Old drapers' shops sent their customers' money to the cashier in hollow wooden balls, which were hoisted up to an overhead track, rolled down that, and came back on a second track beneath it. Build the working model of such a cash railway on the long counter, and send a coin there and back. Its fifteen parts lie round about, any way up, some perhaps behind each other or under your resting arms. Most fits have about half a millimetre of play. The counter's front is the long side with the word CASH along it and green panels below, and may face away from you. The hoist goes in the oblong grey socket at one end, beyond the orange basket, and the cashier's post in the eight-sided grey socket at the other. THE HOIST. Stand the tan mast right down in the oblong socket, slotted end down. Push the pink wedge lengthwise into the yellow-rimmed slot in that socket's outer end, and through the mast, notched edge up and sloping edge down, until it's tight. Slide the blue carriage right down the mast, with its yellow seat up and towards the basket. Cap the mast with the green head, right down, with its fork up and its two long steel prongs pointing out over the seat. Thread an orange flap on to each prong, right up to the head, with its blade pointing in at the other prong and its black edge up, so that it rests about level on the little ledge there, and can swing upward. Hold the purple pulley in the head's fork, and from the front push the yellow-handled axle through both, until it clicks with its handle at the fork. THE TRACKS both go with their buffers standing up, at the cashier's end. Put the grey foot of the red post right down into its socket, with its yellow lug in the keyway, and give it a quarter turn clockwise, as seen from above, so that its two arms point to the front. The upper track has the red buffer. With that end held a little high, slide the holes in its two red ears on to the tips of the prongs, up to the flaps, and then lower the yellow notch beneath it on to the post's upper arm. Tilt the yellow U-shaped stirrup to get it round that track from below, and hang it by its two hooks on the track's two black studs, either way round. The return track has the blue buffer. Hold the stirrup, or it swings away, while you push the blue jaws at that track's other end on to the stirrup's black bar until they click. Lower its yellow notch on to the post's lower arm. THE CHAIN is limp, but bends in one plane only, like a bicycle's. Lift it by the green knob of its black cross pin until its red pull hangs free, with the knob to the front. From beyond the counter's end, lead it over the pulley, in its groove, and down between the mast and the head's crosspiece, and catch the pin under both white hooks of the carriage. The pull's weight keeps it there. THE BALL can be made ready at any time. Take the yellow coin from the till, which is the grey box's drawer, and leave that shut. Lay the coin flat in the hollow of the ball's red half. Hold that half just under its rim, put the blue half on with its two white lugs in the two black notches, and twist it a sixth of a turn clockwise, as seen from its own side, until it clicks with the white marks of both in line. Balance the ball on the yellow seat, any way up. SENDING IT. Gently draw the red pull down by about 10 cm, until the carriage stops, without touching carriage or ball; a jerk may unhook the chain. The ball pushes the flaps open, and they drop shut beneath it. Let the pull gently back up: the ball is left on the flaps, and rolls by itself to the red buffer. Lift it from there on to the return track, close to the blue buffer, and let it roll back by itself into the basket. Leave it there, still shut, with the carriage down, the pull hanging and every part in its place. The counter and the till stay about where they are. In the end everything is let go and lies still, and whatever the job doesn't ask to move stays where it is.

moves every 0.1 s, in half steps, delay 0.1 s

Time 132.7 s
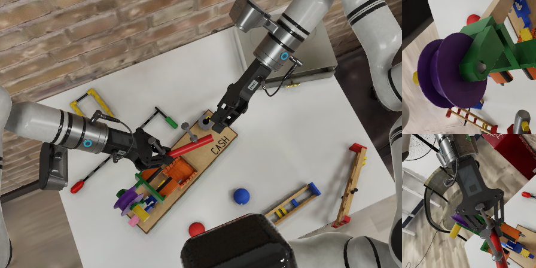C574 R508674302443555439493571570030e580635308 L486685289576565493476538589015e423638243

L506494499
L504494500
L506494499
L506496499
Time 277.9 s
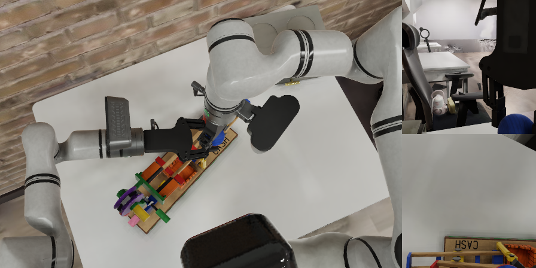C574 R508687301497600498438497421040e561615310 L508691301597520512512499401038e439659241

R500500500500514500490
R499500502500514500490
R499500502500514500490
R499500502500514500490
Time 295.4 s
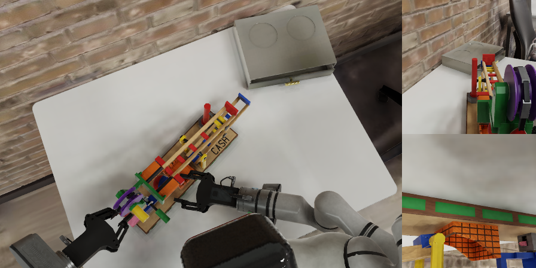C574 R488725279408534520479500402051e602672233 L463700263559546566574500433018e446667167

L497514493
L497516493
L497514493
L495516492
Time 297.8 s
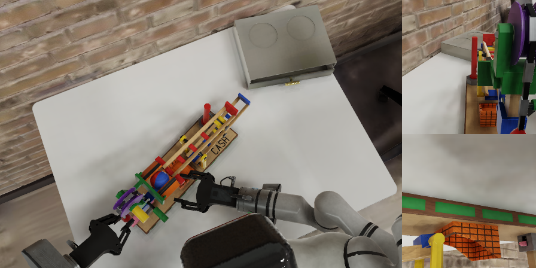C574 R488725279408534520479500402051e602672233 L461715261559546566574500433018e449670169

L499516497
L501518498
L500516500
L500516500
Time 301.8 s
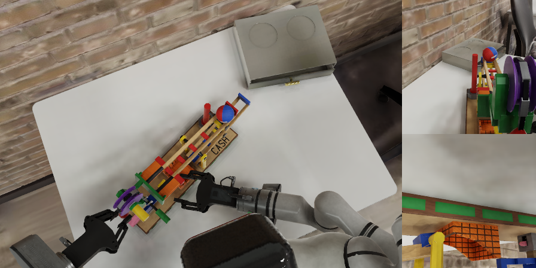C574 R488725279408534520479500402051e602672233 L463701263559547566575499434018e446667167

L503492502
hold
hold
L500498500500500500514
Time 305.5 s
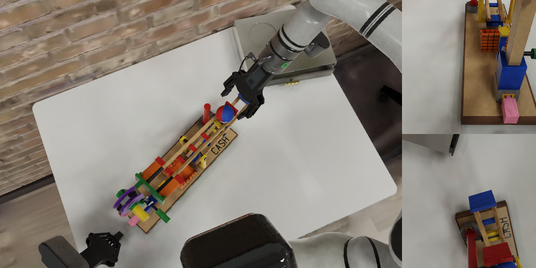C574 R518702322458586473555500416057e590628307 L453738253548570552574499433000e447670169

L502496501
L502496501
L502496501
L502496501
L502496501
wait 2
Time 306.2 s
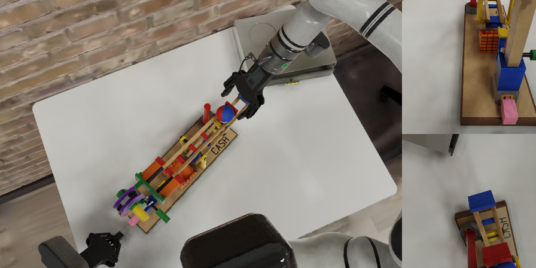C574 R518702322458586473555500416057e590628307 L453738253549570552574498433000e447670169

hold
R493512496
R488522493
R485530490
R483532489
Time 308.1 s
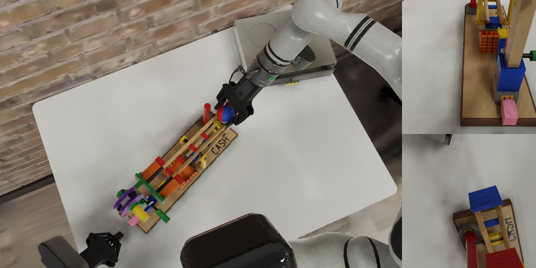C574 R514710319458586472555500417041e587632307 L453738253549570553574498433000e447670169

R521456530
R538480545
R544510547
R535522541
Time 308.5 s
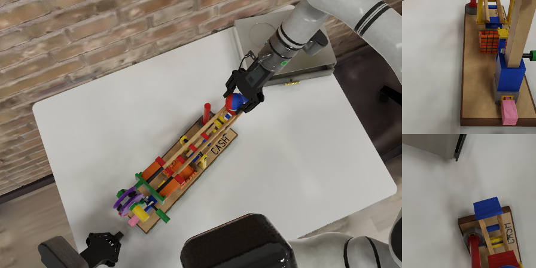C574 R520704326458587473555501417041e587629308 L453738253549570553574498433000e447670169

R514546519
R500556500
R493540493
R498534496
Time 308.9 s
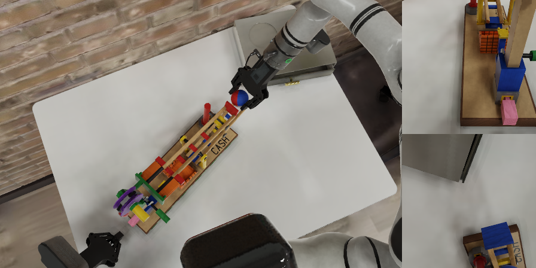C574 R522713329458586472555500417041e584633308 L453738253549570553574498433000e447670169

R495532497
R496534495
R497526498
R499518497
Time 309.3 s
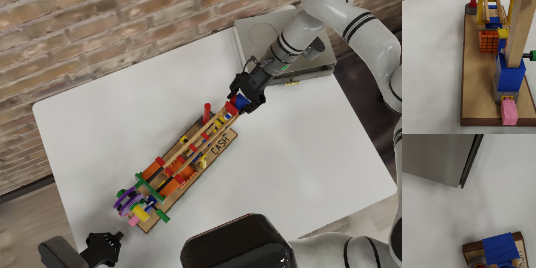C574 R522719329458586473555500417041e582636307 L453738253549570553574498433000e447670169

R499516497
R500516500
R498514499
R498514499
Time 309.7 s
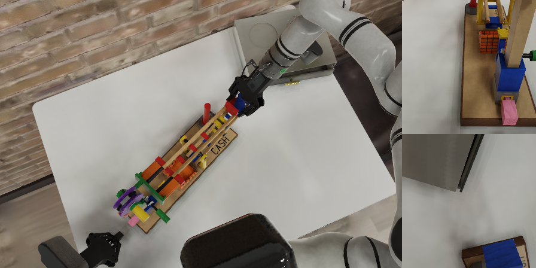C574 R521722328458586472555500417041e581638307 L453738253549570553574498433000e447670169

R498514499
R498510499
R498504499
hold
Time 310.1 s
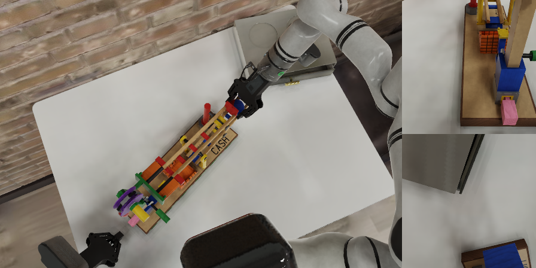C574 R521724328458586472555500417041e581639307 L453738253549570553574498433000e447670169

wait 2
R502502501500500500514
R502502501500500500512
R500500500500500500511
hold
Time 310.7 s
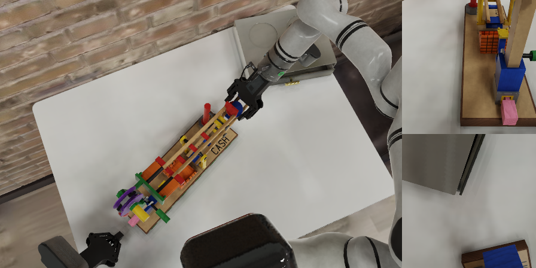C574 R521725328458586473555500417050e580639307 L453738253549570553574498433000e447670169

hold
hold
hold
R507486504
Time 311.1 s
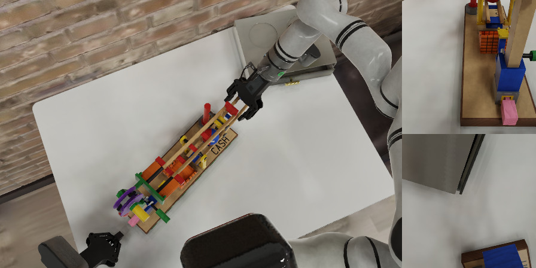C574 R521724328458586472555500417052e581639307 L453738253549570553574498433000e447670169

R512474507
R519458515
R522448518
R525442521
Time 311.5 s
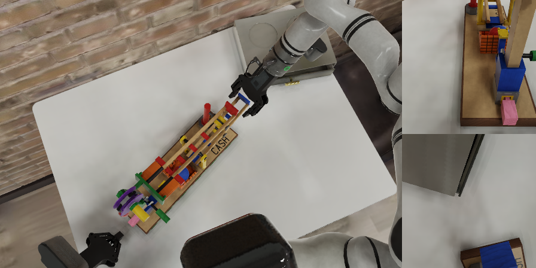C574 R524719330458586472555500417052e582636307 L453738253549570553574498433000e447670169

R526444519
R520452517
R516460515
R507478507
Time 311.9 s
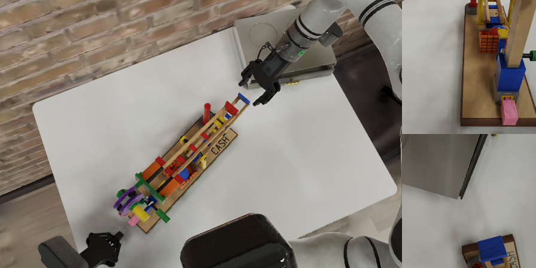C574 R529709333458587472555500417052e584630309 L453738253549570553574498433000e447670169

R501492503
hold
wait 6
L495492492500500500540
L490482486500500500540
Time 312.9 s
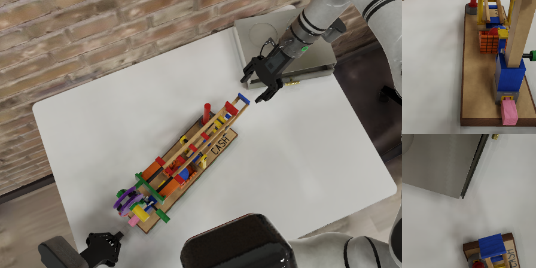C574 R529707334458586473555500417052e584629309 L453738252549570553574499433004e447669169

L481472478500498500540
L477468473500500500521
L480474475500500500508
L484478480
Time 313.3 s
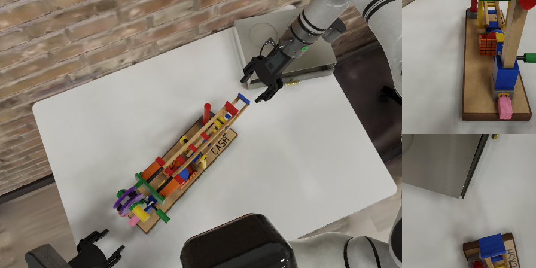C574 R529707334458586473555500417052e584629309 L450732249548570553575499433048e445667166

L493488489
L498496496
hold
hold
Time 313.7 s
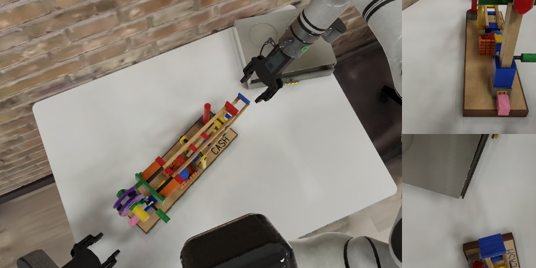C574 R529707334458586473555500417052e584629309 L448730247548570553575499434049e444665165

hold
hold
hold
hold
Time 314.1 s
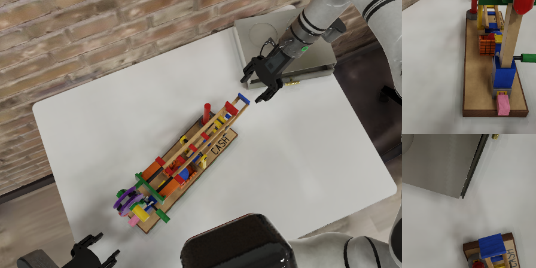C574 R529707334458586473555500417052e584629309 L448730247548570553575499434049e444665165

hold
hold
hold
hold
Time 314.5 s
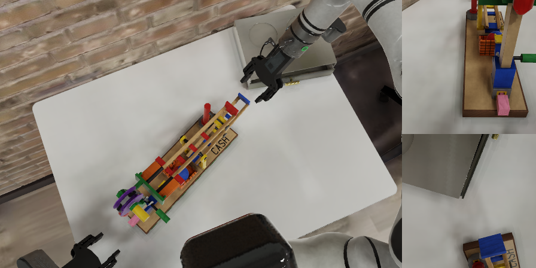C574 R529707334458586473555500417052e584629309 L448730247548570553575499434049e444665165

hold
hold
hold
hold
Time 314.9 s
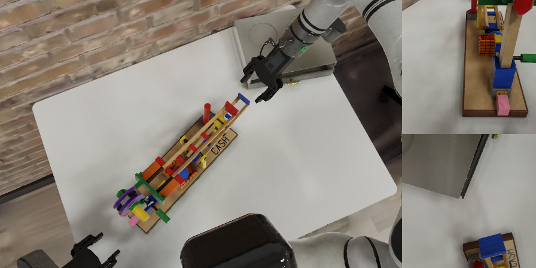C574 R529707334458586473555500417052e584629309 L448730247548570553575499434049e444665165

done
